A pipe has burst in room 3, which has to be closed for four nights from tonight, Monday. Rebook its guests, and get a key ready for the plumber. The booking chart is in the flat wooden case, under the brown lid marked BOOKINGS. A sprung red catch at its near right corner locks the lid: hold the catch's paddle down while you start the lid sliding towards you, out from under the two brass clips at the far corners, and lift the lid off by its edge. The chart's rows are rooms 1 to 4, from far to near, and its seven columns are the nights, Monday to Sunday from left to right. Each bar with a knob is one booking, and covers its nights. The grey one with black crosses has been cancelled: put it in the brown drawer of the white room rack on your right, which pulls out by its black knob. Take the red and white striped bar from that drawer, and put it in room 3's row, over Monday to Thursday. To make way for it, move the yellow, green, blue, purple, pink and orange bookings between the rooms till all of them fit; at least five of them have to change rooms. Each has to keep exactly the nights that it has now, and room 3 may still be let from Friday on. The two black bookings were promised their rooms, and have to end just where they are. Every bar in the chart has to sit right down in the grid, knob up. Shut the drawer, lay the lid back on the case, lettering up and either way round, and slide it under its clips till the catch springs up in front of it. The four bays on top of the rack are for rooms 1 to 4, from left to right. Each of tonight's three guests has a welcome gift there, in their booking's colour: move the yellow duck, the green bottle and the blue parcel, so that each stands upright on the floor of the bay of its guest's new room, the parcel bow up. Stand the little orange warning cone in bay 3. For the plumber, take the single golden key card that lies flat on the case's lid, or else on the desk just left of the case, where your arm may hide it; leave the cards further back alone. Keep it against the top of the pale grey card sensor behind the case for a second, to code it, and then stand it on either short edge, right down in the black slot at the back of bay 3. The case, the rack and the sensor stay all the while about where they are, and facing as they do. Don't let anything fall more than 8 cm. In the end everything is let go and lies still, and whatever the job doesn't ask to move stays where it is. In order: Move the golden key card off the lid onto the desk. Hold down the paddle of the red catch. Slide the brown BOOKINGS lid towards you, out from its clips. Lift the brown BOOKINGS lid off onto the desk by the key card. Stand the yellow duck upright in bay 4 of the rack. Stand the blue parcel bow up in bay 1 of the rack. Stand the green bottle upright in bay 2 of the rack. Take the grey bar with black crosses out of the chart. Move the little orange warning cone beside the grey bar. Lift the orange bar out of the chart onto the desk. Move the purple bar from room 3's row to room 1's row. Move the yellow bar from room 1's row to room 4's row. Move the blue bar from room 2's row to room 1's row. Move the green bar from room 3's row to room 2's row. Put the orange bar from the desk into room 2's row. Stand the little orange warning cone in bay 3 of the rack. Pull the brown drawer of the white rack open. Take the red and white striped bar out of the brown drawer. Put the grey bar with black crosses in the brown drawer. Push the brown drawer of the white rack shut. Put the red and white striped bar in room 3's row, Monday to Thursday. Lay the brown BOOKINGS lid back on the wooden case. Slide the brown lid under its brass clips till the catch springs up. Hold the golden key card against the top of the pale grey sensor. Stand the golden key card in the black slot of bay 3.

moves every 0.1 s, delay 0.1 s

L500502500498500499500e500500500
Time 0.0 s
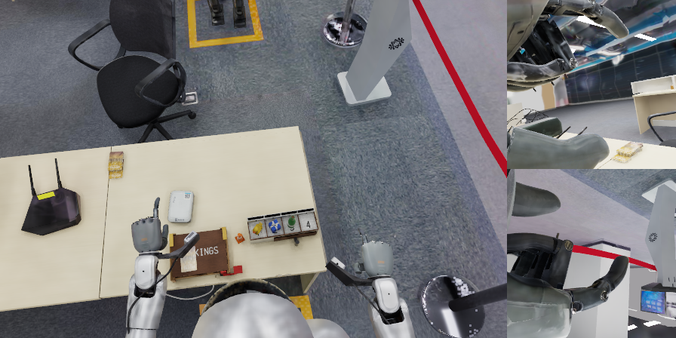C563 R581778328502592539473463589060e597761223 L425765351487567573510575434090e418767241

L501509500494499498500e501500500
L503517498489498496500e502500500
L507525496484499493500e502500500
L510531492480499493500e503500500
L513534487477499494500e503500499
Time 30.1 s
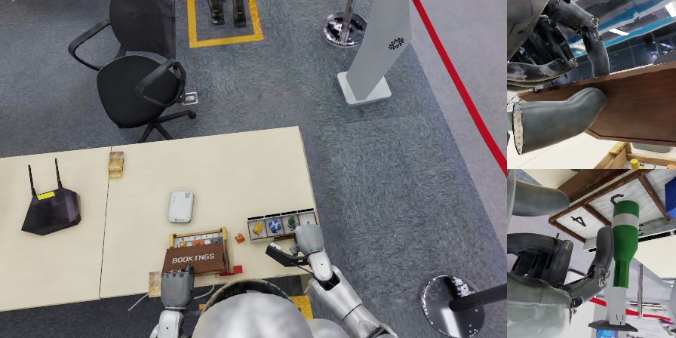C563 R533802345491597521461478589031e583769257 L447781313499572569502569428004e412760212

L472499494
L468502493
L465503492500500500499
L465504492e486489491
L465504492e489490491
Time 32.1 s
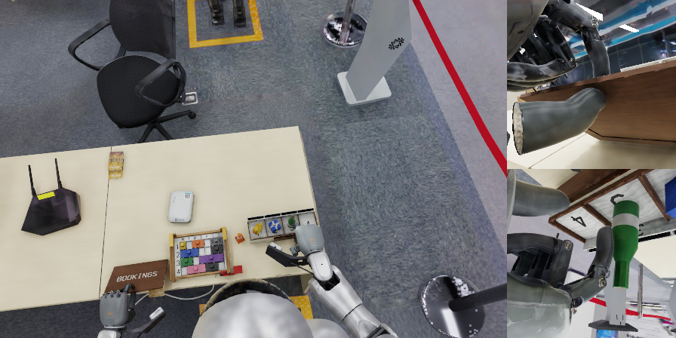C563 R533802345491597521461478589031e583769257 L399800303495572570506570429006e415760211

L501516487496498500500
L501523484495500500507
L501525486495500499506
L500522491494499499509
L499520494492498498508
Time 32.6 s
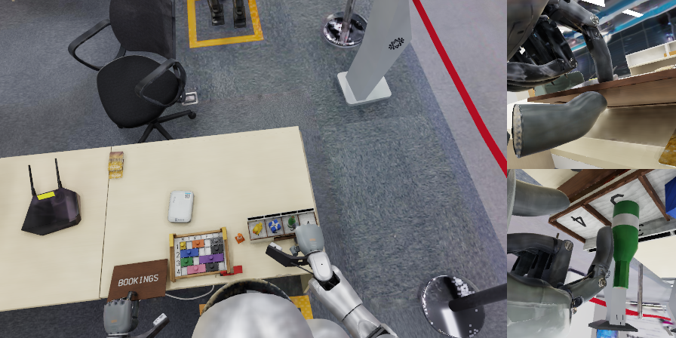C563 R533802345491597521461478589031e583769257 L400809297493577563508563423012e420761211

L499518497492499498511e488499500
L499516499494500499509e485499501
L500515500495501500517
L500512503496500500514
L500511505497500500520
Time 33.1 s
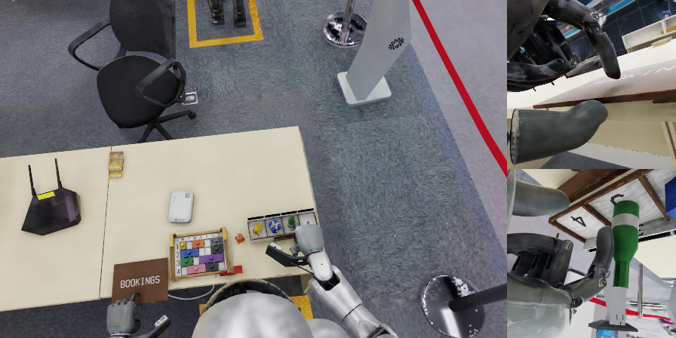C563 R533802345491597521461478589031e583769257 L399818296494584554510554416030e418761213

L499511505497500499516
L500506497498500499508e492499500
L501502490e493496493
L501502490
L500496494
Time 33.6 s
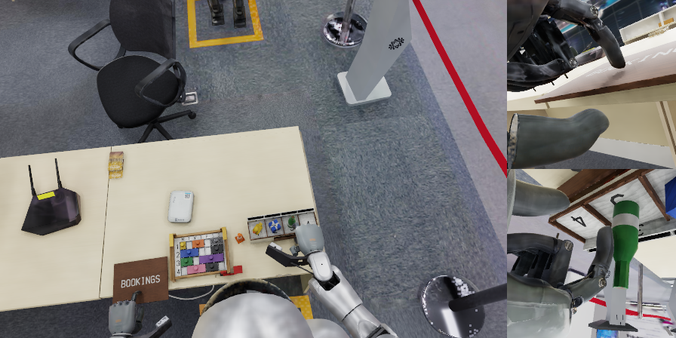C563 R533802345491597521461478589031e583769257 L400821295494586551510551414045e416761213

L501491495
L500490496
L499490499
L499494500
L499498500
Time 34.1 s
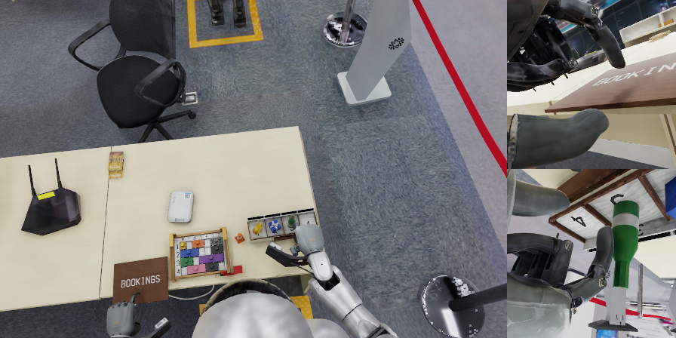C563 R533802345491597521461478589031e583769257 L400817293495586551510551415045e416759209

hold
hold
R500484500
R500467500
R502459501
R502461500
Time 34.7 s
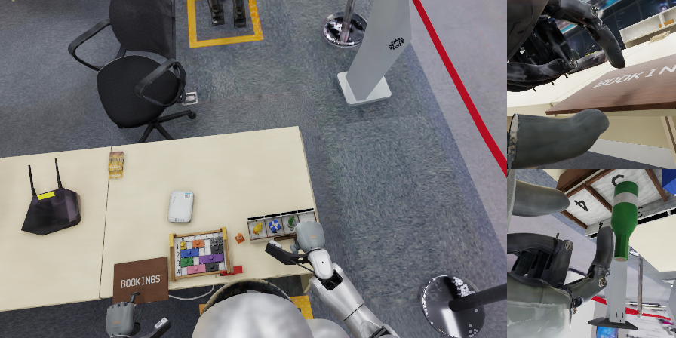C563 R533793345491598520461478589031e584769256 L400816293495586551510551415045e416759209

R501478500e498501496
R501493500e495501496
R498501498
hold
hold
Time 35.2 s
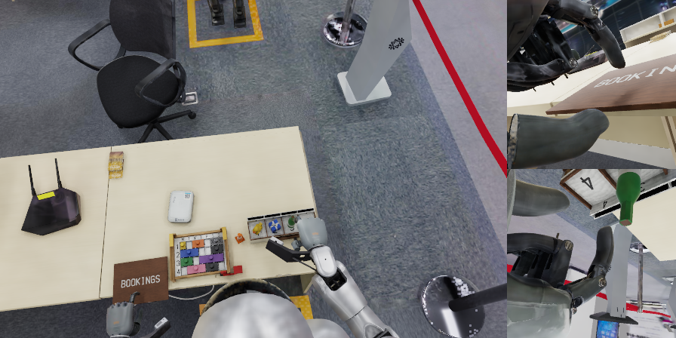C563 R533786345491597520461478589031e584769256 L400816293494586551510551414045e416759209

hold
R494502501499498500500e498500504
R478507503497494500500e493499514
R458513506496490499500e486498527
R446515509495487497500e480495537
R444513511496485495500e477491543
R449510511497485493500e477487543
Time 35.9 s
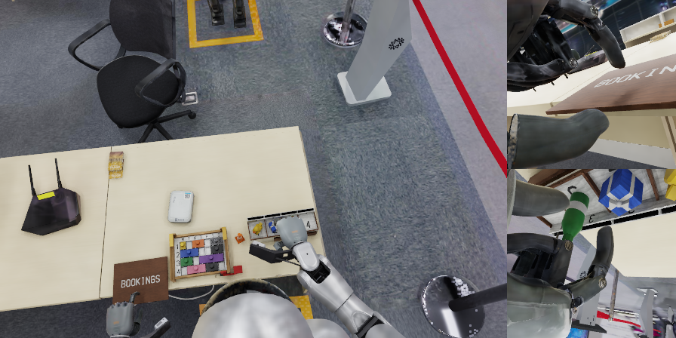C563 R515794346492599510445487582031e579767266 L400816293494586551510551414045e416759209

R459507512499488492500e479485540
R472504513500491492500e483486532
R485499511501495495500e489490521
R493497506501498498500e495495509
R499499503
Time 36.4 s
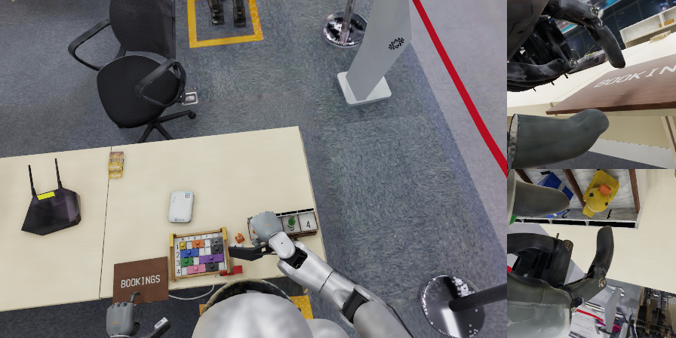C563 R499798349502600507431496572031e571762281 L400816293494586551510551414045e416759209

hold
hold
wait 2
R500508500500503500500
R499516499500507500500
R497517498499505500500
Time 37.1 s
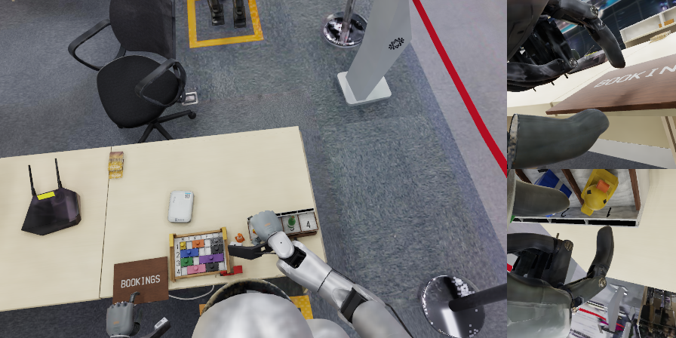C563 R500800350503600508433496574031e569762281 L400816293494586551510551414045e416759209

R496512498
R498505501500500500493
R498501503500500500493e493501497
R498500502500500500485e494501496
R497502497499499500487
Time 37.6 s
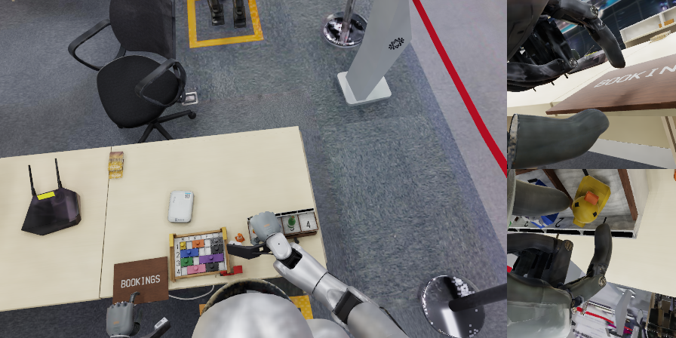C563 R499803352503600508435496576025e566762280 L400816293494586551510551414045e416759209

R499502498500499500494
R500501499
hold
R500501498
R502477499
R505453500
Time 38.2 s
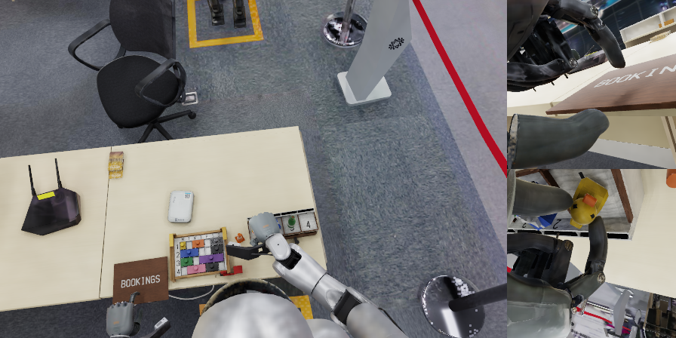C563 R498802351503600507435497576018e566762280 L400816293494586551510551414045e416759209

R523450506
R539461508
R544477508e528503493
R539486506e522503490
R533493501
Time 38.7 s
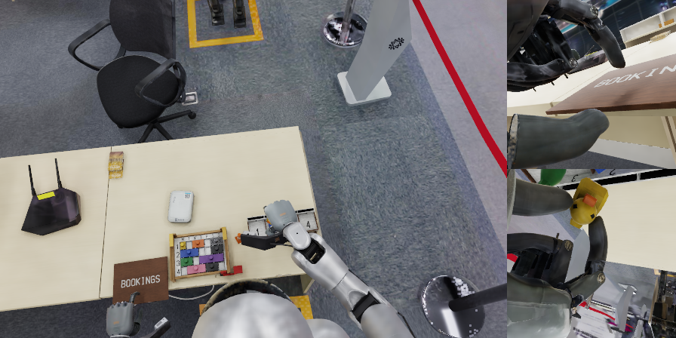C563 R513783353503600508435496576018e578762279 L400816293494586551510551414045e416759209

R524494502
R526494503
R531491504
R537489506
R526493504
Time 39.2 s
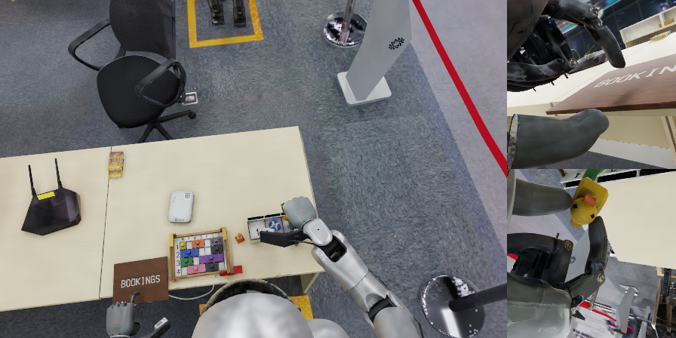C563 R527778355502600507435496575018e589762277 L400816293494586551510551414045e416759209

R526499504
R531502504
R537503506
R524517503
R512532501
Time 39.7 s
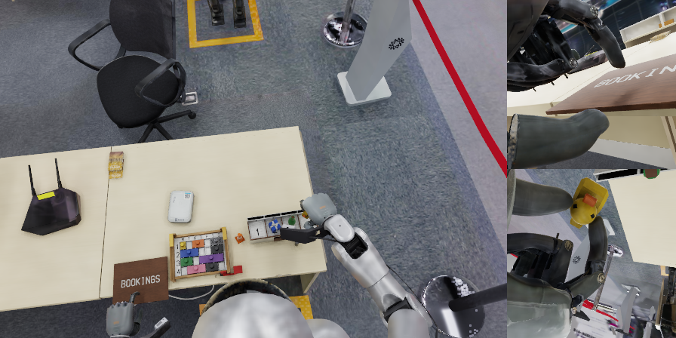C563 R542779357502600508434496575018e598759275 L400816293494586551510551414045e416759209

R504538499
R502525500
R499520499
R499520500
R499521499
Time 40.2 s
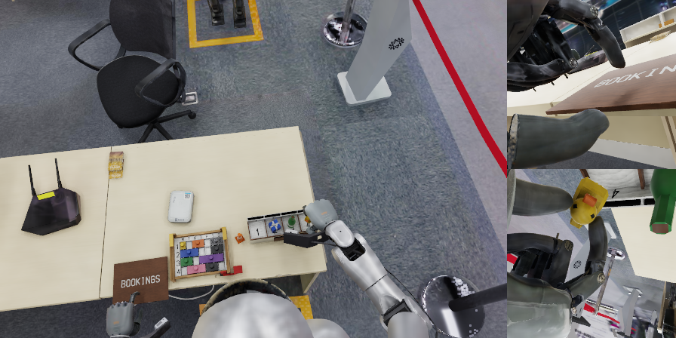C563 R544793357503600508435496576018e598761273 L400816293494586551510551414045e416759209

R499516500
R498513500
R498510500
R498508500
R499506500
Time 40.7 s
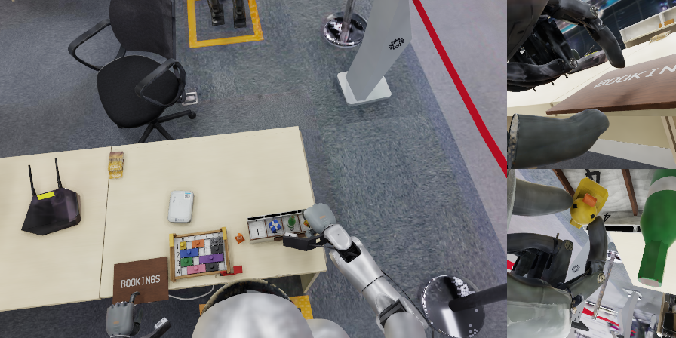C563 R544801357503600507435497576018e595761273 L400816293494586551510551414045e416759209

R499505500
R498504500
R498504500
R499503501
R499503501
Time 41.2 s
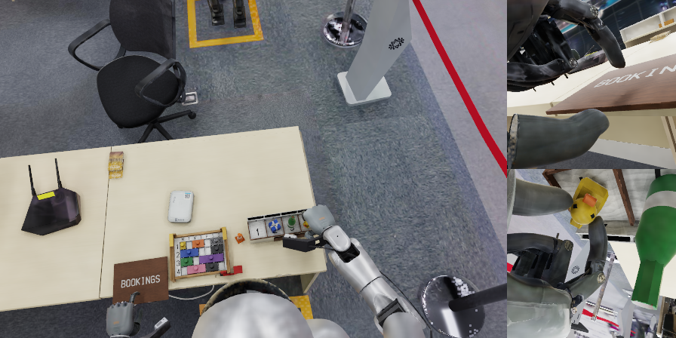C563 R544803357503600507435496576018e594762273 L400816293494586551510551414045e416759209

R499503500
R500503499
R500503499
R500503499
R500503499
R500503499
R500503499
R500503498
R500503498
R500503498
R500503498
R500503498
R500503499
R500503499499500499515
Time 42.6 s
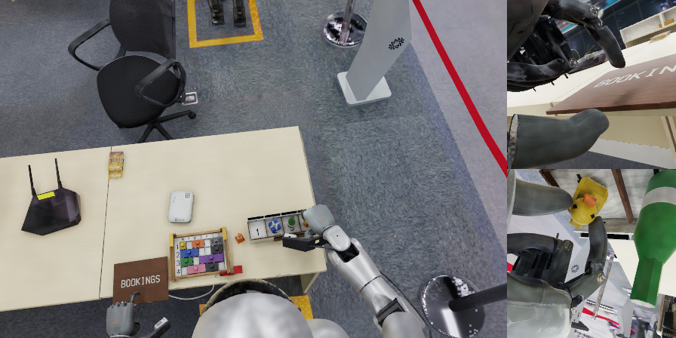C563 R544804358502600508435495576018e594762273 L400816293494586551510551414045e416759209

R500503498499500499515
R500501499500500500507
R499498501
R499498501
R500498501
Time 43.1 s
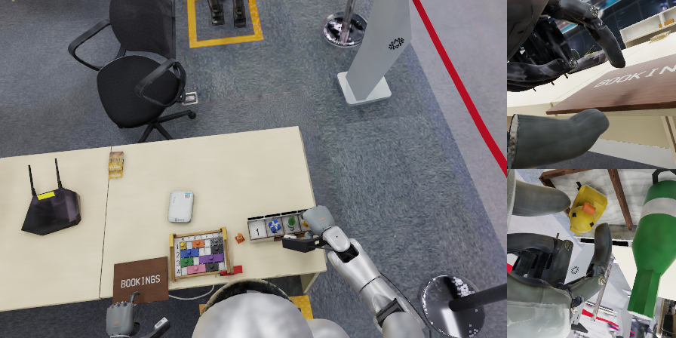C563 R544805357503600507435497576027e594762273 L400816293494586551510551414045e416759209

R500493499
R501489496
R492480495501502498505
R482472495503503495505
R469478494505503494515
R465489494506504494514
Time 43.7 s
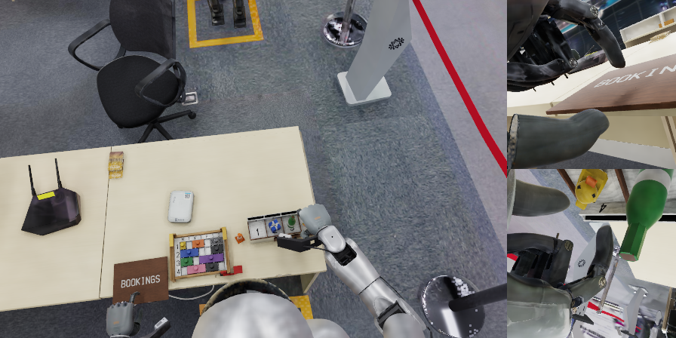C563 R539796355509599510437498578033e593762272 L400816293494586551510551414045e416759209

R467493495505503495507
R466494495505503495500
R467495496505504494500
R470497496504503495500
R480497497503502498500
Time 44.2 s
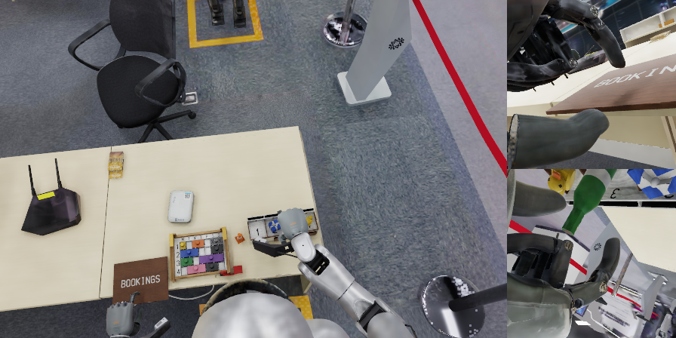C563 R523793353522596519443497582043e582765273 L400816293494586551510551414045e416759209

R488504498501501499500
R492511499
R493511499501501499500
R494508499
R494507499e498498505
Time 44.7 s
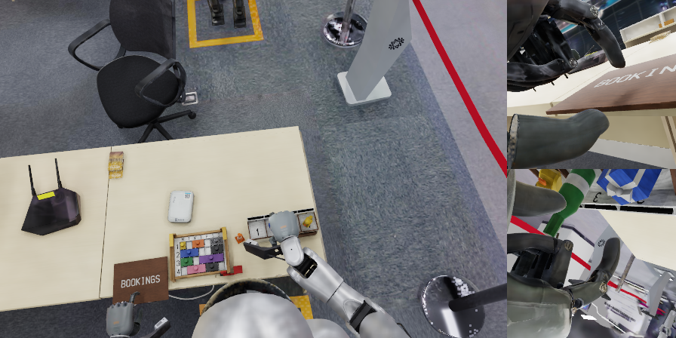C563 R518796352525595521444496583043e576765273 L400816293494586551510551414045e416759209

R496506499e499498505
R500503502501501498500
R499504501
R496505500
R497504500
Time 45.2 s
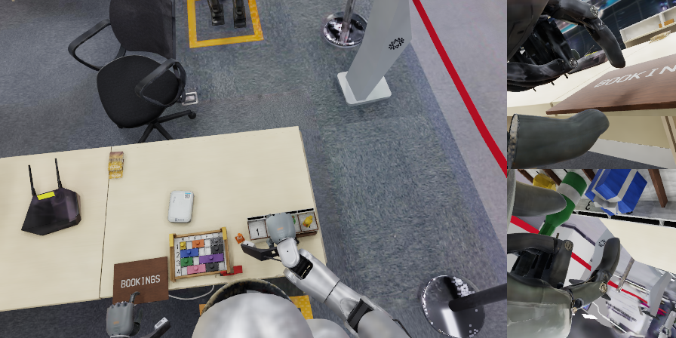C563 R516799352526594521445497583043e574765274 L400816293494586551510551414045e416759209

R498503500
hold
hold
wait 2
R499508500
R499517500
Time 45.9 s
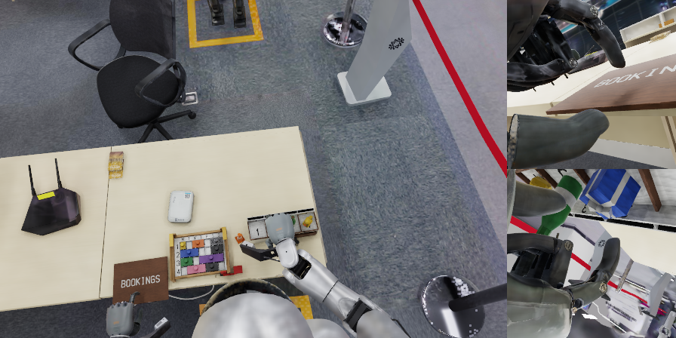C563 R516800352526594521445497583043e573765274 L400816293494586551510551414045e416759209

R499517500
R498511501
R498505503500500500494
R498501503500500500494
R499499502500500500485
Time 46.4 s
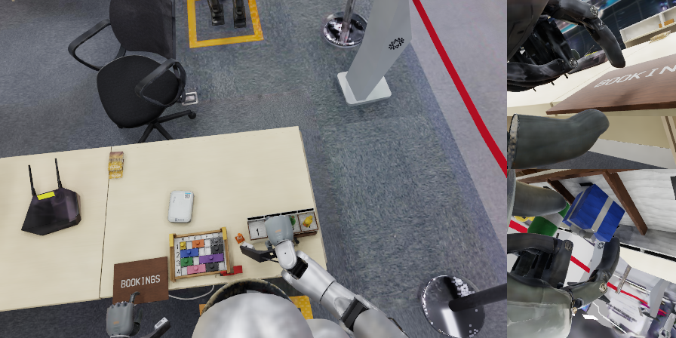C563 R515806353527594521445497583042e571765275 L400816293494586551510551414045e416759209

R499500501500500500487
R500500500500500500494
hold
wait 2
R494485499500497500500
R487470498500493500500
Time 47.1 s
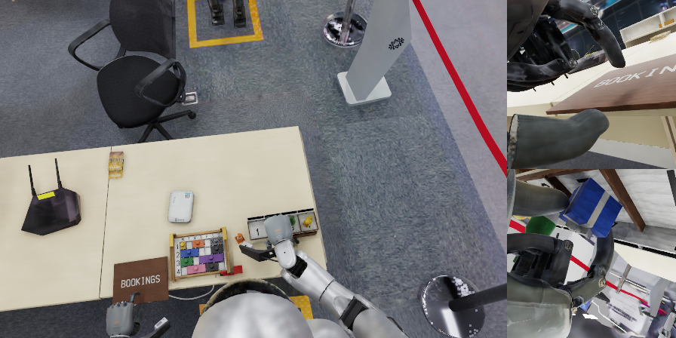C563 R514805353527594521444497583031e570764276 L400816293494586551510551414045e416759209

R476476497501488500500e506494513
R474490498501486500500e502492517
R483495502502490500500
R490503503501494500500
R492511500500496500500
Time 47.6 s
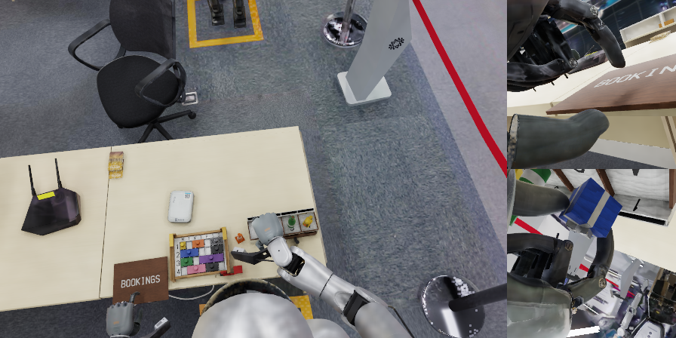C563 R504799351522594526430497571031e572762280 L400816293494586551510551414045e416759209

R492511500500497500500
R493509500500497500500
R494506500
R495505500501498500500e499496507
R495504500e499496508
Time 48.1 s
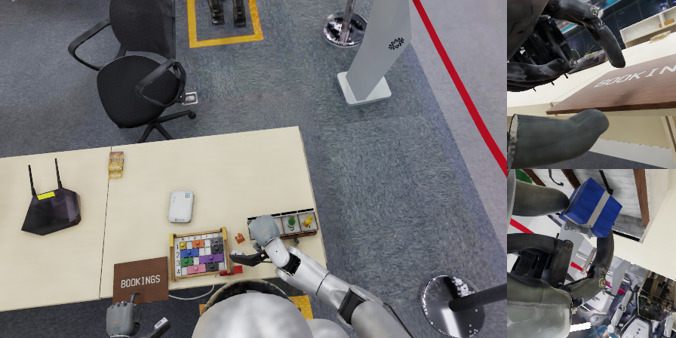C563 R501804350521594527426497567031e569762281 L400816293494586551510551414045e416759209

R501501504
R500502502
R500503501
R499503500
R499504500
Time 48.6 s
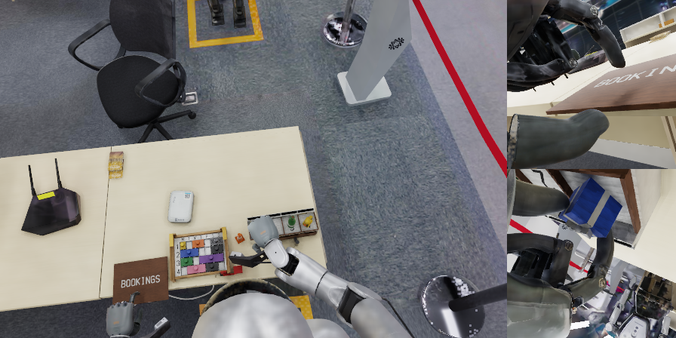C563 R501806351521594528426497567031e568761283 L400816293494586551510551414045e416759209

R499502500
R499502500
R500502499
R500502499
R500502499
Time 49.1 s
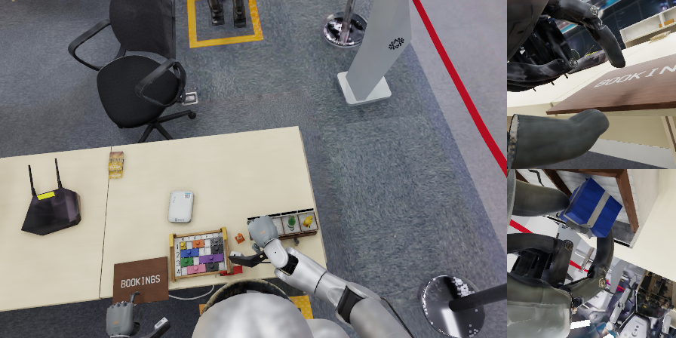C563 R500806351520594528426496567031e568760283 L400816293494586551510551414045e416759209

R500502499
R500502499
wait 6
R500502499499499500515
R500502499499499500515
R501500500500500500507
hold
hold
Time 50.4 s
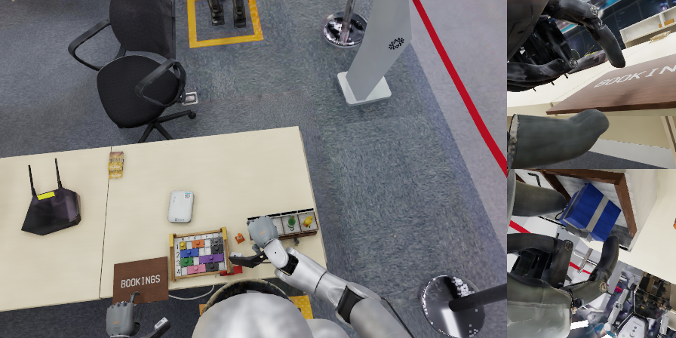C563 R500807351520594528425497566041e568761283 L400816293494586551510551414045e416759209

hold
R501494498
R502490497
R515481502498501502496
R528473507495502505500
R539472510494501506486
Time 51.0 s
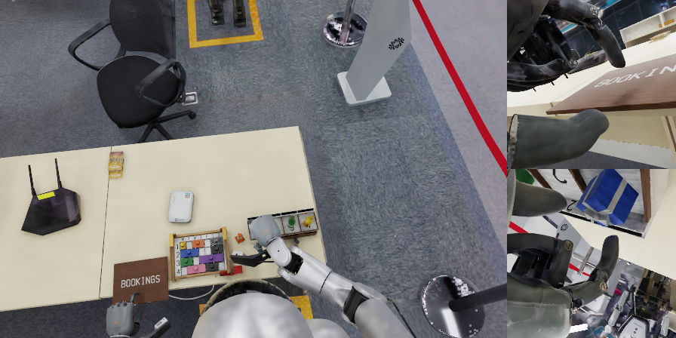C563 R503800351517595525426496567040e574761283 L400816293494586551510551414045e416759209

R542476510493501506486
R544477511493502505493
R543476511493502505500
R531486509495501504500
R519495506
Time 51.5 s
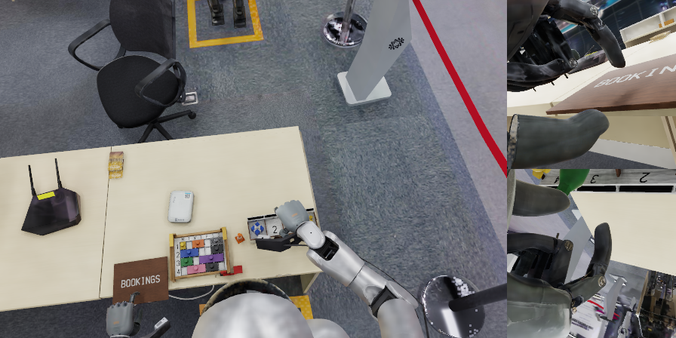C563 R523787355506599511428497569028e591758283 L400816293494586551510551414046e416759209

R512499503499500501500
R509498503499501502500
R507499502
R505499501499500501500
R505499502
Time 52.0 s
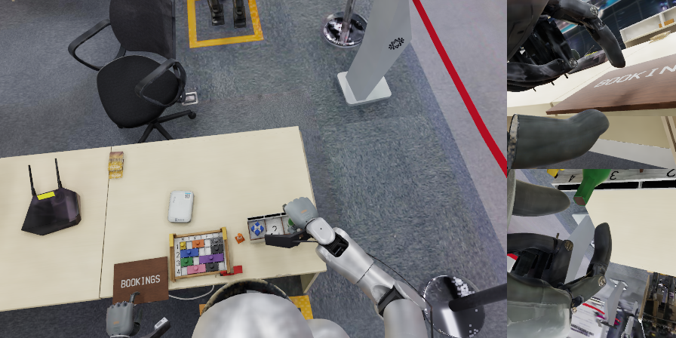C563 R528787357504600509428497570028e595757283 L400816293494586551510551414046e416759209

R506499502499500501500
R506499503
R505499502499500501500
R502499502
R501499502
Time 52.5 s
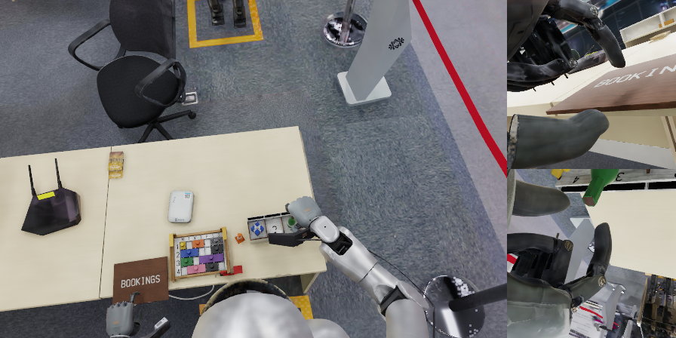C563 R530787357502600507428497569028e596756282 L400816293494586551510551414046e416759209

hold
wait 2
R500507498
R499516496
R498518496
R498513499
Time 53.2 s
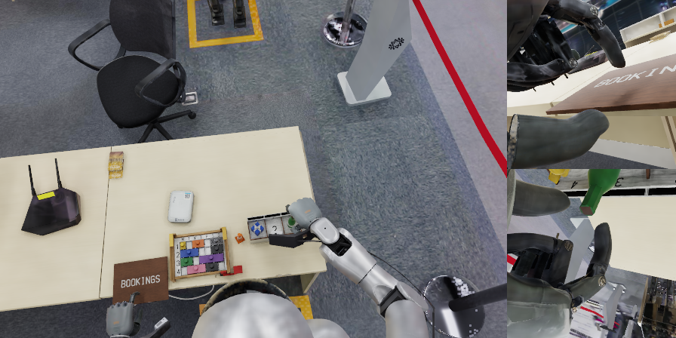C563 R530790357502600507428496570028e596757282 L400816293494586551510551414046e416759209

R498506502500500500492
R498503502500500500492
R498500502500500500486
R498500500500500500489
hold
